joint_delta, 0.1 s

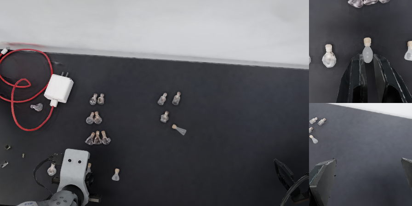R joints 5 -26 -40 -29 1 55 67, 231 -278 155, 73 32 -60, 35 -93 -6, 80. L joints 13 37 -10 -39 -71 58 53, 166 150 33, 47 -2 -88, -3 -100 1, 11. Camera 135 -12 763, 28 3 -96, 10 -100 0

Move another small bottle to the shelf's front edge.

L556500490523591425428489
